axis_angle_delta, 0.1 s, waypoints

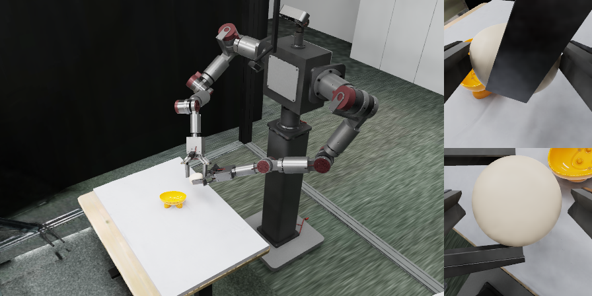R 498 -32 125, 30 46 -83, 55 -80 -25, 82. L 495 -32 125, 59 -70 -40, -80 -58 -16, 67. Camera 1247 1303 1346, -46 -68 -56, -83 56 0

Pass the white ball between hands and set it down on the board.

right position: -0.6 -0.7 1.5; rotation: -0.19 0.72 -0.67 0.3; gripper: 8.1
left rotation: 0.03 -0.08 -1.00 0.6; gripper: 2.7
